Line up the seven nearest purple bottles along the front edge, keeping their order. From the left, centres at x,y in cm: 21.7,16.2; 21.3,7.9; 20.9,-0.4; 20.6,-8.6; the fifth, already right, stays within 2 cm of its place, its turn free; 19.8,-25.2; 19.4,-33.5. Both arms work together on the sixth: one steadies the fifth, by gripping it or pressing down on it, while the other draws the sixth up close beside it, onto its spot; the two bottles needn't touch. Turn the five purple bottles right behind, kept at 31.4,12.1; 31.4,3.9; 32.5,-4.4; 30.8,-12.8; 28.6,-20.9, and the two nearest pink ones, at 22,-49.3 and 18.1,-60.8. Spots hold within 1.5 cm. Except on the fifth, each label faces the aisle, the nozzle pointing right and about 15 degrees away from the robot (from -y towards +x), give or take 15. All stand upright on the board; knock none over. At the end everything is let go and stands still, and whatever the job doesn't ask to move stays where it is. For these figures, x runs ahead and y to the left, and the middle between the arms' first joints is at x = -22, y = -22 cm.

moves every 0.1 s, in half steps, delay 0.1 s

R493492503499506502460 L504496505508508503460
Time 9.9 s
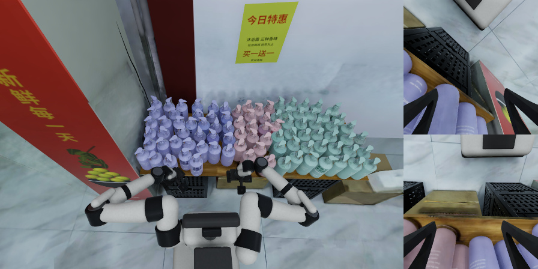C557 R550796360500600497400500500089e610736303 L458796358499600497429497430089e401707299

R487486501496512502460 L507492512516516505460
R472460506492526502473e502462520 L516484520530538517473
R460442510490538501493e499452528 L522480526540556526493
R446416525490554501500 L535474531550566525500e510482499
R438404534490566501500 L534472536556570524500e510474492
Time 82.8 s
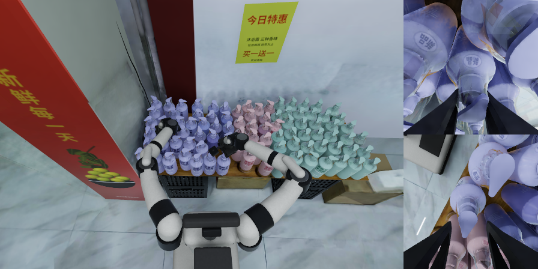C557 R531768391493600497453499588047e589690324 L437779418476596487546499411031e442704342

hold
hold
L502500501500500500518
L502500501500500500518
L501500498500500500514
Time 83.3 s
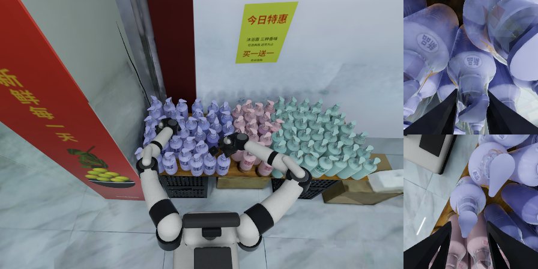C557 R531768391493600497453499588047e589690324 L437779419476596487546500411035e442704342

hold
L497500498
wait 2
L499486497
L499472497
L497450501
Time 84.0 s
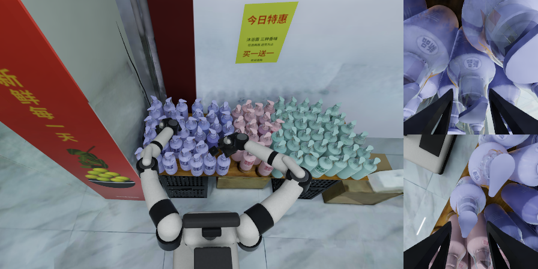C557 R531768391493600497453499588047e589690324 L437778419476596488545500411048e442703342

L499436502
R490498508502498497500 L499446497500510500500
R479496515504498493500 L498462492498520499500e486460477
R448490533510494485500 L491480480499546497500e458456459
R429486552515494476500 L483484478501566498500
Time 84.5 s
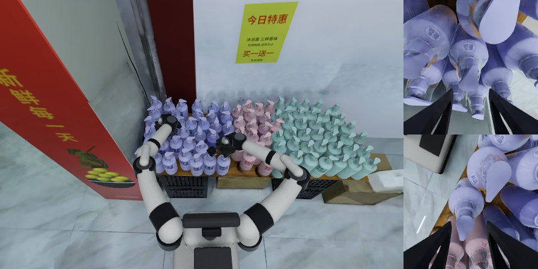C557 R528768392496600498452500588047e586690327 L438768417475596490534499406048e439696337

R401488565519490470500 L479482470502582497500
R385494569521488466500 L471484467502588497500
R389502562520488468500 L470488462501592498500
R401510551518488471500 L470490465503592499500
R434512536513492480500 L475492465501592498500
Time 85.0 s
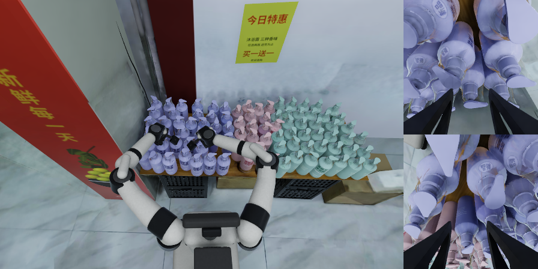C557 R508765407518598513447499585047e564692341 L436766411477597508465499406048e425688323

R456508524509496487500 L476496463500592500500
R485504512504500493500 L478498464500594500500
R502502508 L477500466498592499500
R507502504 L476500471498588499500e475522494
R507502504e490486494 L479510465497586501500e470532495
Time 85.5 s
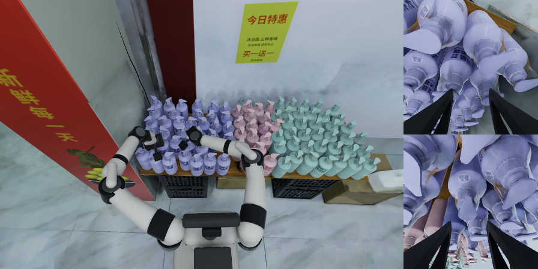C557 R497766412527594520443499582047e550694345 L432764402492597523406500467048e418686314

R505502503e488484492 L485518464496572500500
R503496507 L490518467494558498500
R493496503 L493510481496536500500
L495506490497522501500
L497504493500510500500
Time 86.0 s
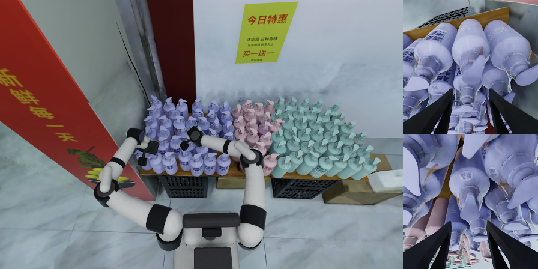C557 R499767412528594519445499583047e549693344 L429766396506598522403500526048e412693313

hold
hold
hold
hold
hold
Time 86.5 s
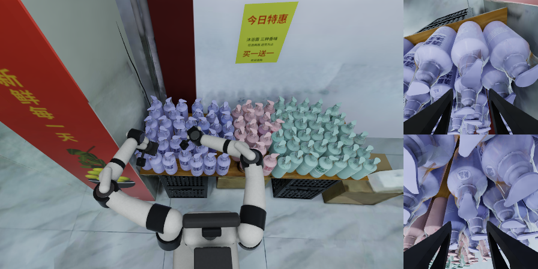C557 R499767412528594520444498583047e549692344 L428766395506598521404500529048e412693312

R504520498 L502520501
R507540500 L502540504
R506554499 L502558501
R504562498 L498562499
R500544500 L497548498
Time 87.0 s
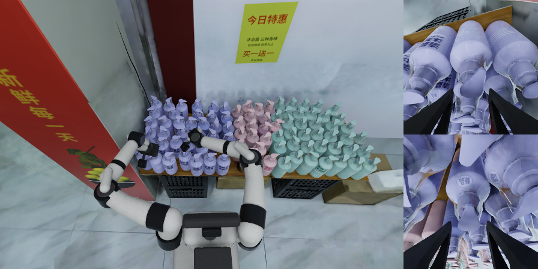C557 R499772412527594520444498583047e549695345 L429771395507597522404501528048e411696313

R500528500 L498532499
R501512503500500500475 L498514503501502503474
R503506502500500500475 L498506503501500503474
R503504502501500498484 L499502502501500503485
R503502502501500498490 L499502502501500503491
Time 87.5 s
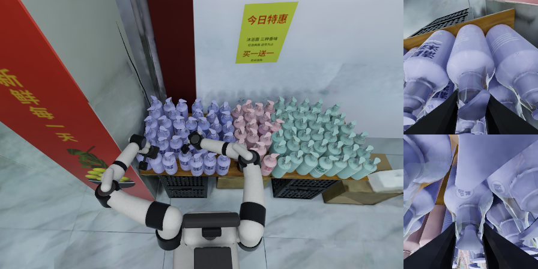C557 R499778412527594520444499583033e548698346 L428778395507597521404501528031e411698314

R502502501501500498490 L498502503501500503491
R503502502500500500490 L497504501501500503491
R502494501 L499494502
R503486502 L497486501
R502482501500492500490 L498482499500492500490
R503480499500482500490 L497478501500484500490
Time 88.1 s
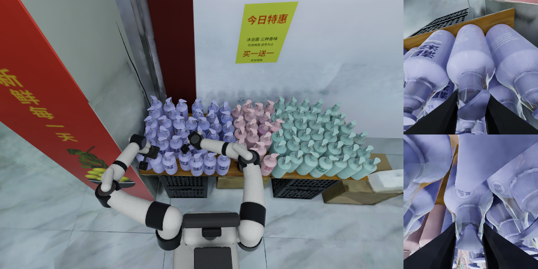C557 R499778412527594520443499582033e549698346 L429778395506597521404500527031e411698314

R503482502500460500490 L500480500500462500490
R503482507503442499490 L497484501500442500490
R505484510504424500490 L495480508503422499490
R507484512503412502490 L491482511504408500490
R507484512503408502490 L492482509504404500490
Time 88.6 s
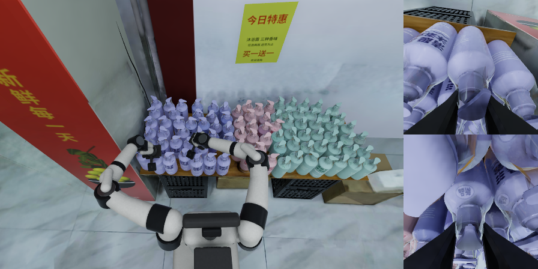C557 R499778412515594530410501544033e556695344 L430778394496598519402500481030e412694312

R505482510503408502490 L493482503503404502490
R502482511502408501490e519512503 L496484502504404500490
R506484513502408501490e513522509 L496484502503404502490
R505484515502416504490 L498484503504406500490
R501484510502422504490 L501484506504406500490e507512526
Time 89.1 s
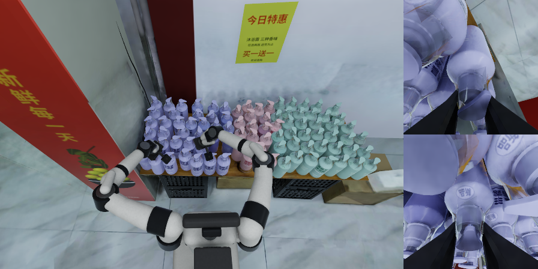C557 R499778411487595530408501460033e561697344 L427778392480598508453498412030e412692310

R492482509502436504490 L509484508504408500490e511518538
R484484506500448504490 L511486512504408498490
R482486503500464504490 L510484514506414499490
R483490504501478506490e501516506 L506484516506418502490
R485494502501490506490e507518504 L505488515504442500490
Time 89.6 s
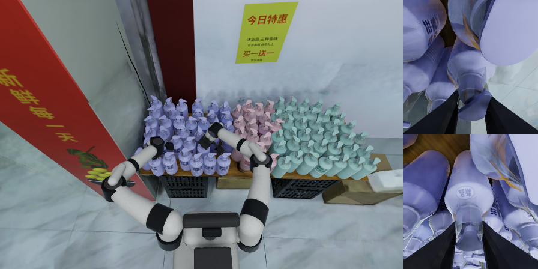C557 R501778413476595520436500423033e560701346 L428778391479597490534497406030e416696319

R489498502 L505492515506462499490
R493502500 L505496515506484499490
R492500502 L500500512504494500490
R493502503 L498504511
R494504501 L498502511
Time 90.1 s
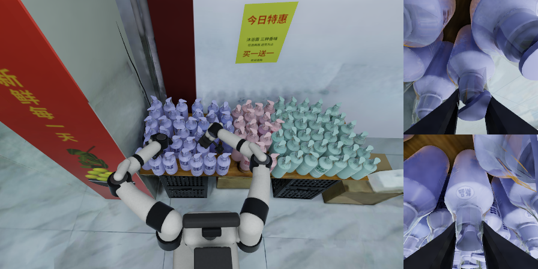C557 R501778413474594520438500421032e561704346 L428778392482597486555498416030e419698324

R493504500 L497502512
R493504500e508516503 L498504511
R493502500e508516503 L499504509
R497504498 L497504508
L497504508
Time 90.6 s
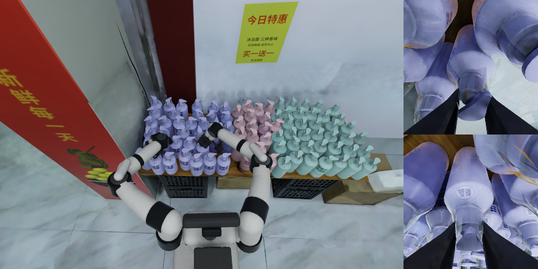C557 R500778414473594521438500421032e561705347 L428778392482597487555499416030e419699324

L497502508
L498504506
L498502503
L498502503
hold
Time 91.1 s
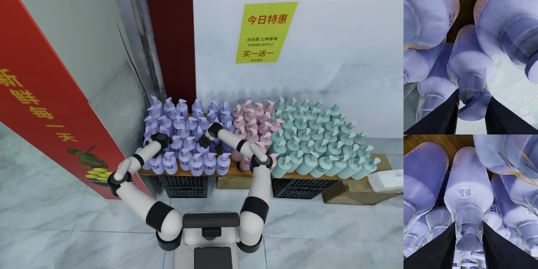C557 R500778414473594521438500421032e562706347 L428778393481597487555500416030e419699324

hold
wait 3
R498500499500500500518 L499502502500500500519
R498500499500500500517 L499502502500500500519
R500500500501500498514 L500500500500500500515
R502496504 L500494500
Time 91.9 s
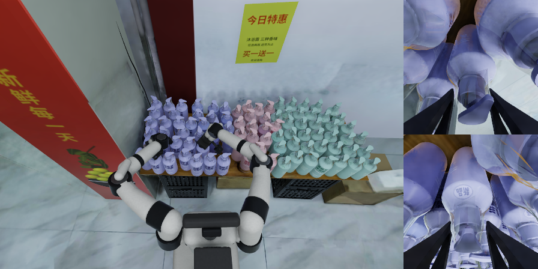C557 R499779413472594521439499421046e562706347 L428779393481597487555500417047e419700324

R500494504 L500494500
R499496502
hold
R503498502500508500500 L503484499
R503498502498514499500 L503470499
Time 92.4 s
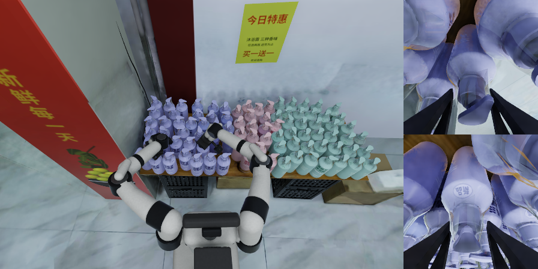C557 R499779413473594521438500422048e561706347 L428779393481597487555500417048e419699324

R503502499496528495505 L502448501
R503500502494542494505 L498436499
R504500500492558495514 L496448502499510502500
R511502502487570494512 L494460506498520503500
R515498507487582494515 L487480513496544510500
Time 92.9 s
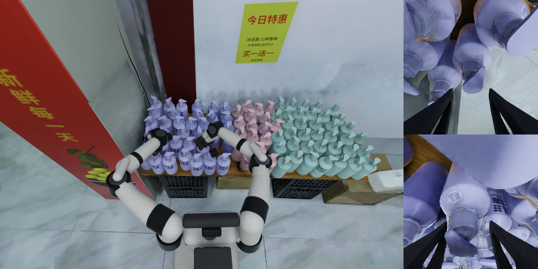C557 R499780413485596523414499449058e561706347 L429768394481598489551500414048e420693322

R517498504485588493509e503490495 L482488521494564513500
R514498497483592496509e516498494 L479490529496580514500e496478473
R513500491483594501505 L476488534499590516500e490478467
R513504487483594504500 L467486541503594514500
R514506485482594505500 L464488538504592509500
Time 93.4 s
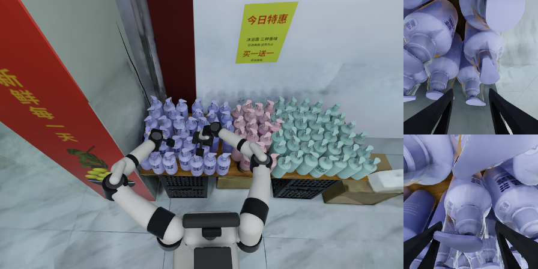C557 R501779413502599514404498527071e561703346 L427766401468595503485499401048e419689317

R505502492485594509500 L465496537502590504500
R500502493486594510500e505516503 L468496539503590499500
R496504495487594513500e501524506 L469506535497590498500
R487506494489594517500 L471512531490588496500
R489508502494594517494 L479514529489578495500
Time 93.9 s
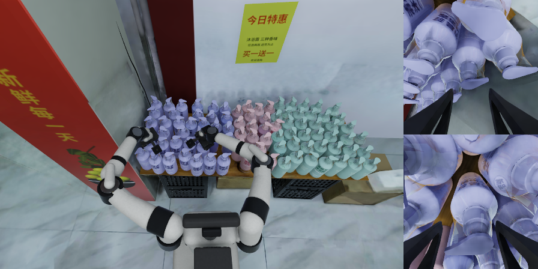C557 R502779412499600501459499591072e562706346 L419763411482594528416500445048e416691316

R483506504497592519494 L497518524486570496500
R485504505500580519486 L499522516487556499500
R492508505500568514490 L499522513489544498500e517560551
R494510501499546509487 L500522507489534498500
R495510497498528506493 L498522503490526501500
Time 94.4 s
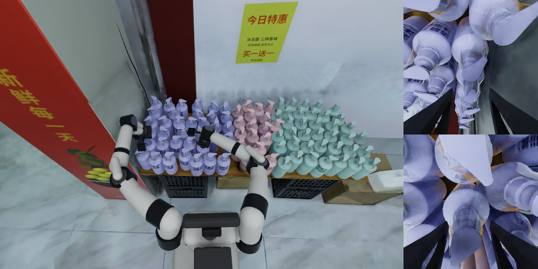C557 R502780414486599507530498595055e560714349 L416763418498596527400500495048e421701329

R493506496500512504500 L503518499493516500500
R497502498 L508510503496512500500
L502502501497506501500e515492507
Le510488504
hold
